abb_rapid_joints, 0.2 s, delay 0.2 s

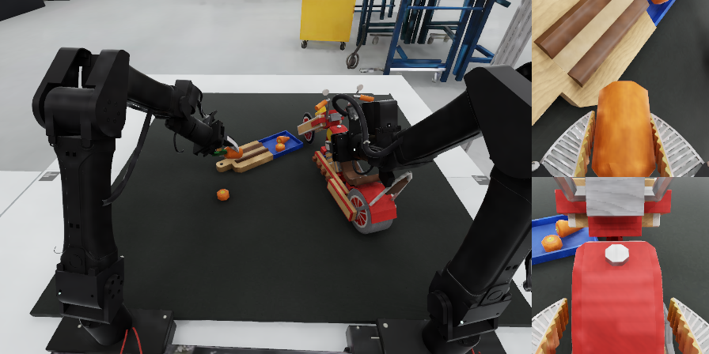R joints 16 97 44 25 -1 -2, 444 -170 138, 85 23 -47, 27 -96 3, 62. L joints -7 120 83 -25 36 -12, 466 135 87, 30 -62 -73, -16 -78 60, 34. Camera -195 -3 566, 75 4 -66, 4 -100 -1
T_ROB_R: MoveAbsJ [15.7,96.6,44.0,25.0,-0.9,-2.3], vmax, fine, tool0;
T_ROB_R: g_MoveTo 62.2;
T_ROB_L: MoveAbsJ [-6.8,119.7,83.0,-25.0,35.6,-12.5], vmax, fine, tool0;
T_ROB_L: g_MoveTo 33.8;

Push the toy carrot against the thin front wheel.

T_ROB_R: MoveAbsJ [15.5,96.2,44.1,24.7,-1.6,-2.3], vmax, fine, tool0;
T_ROB_R: g_MoveTo 62.0;
T_ROB_L: MoveAbsJ [-8.3,118.8,94.0,-55.8,29.6,-39.0], vmax, fine, tool0;
T_ROB_L: g_MoveTo 0.3;
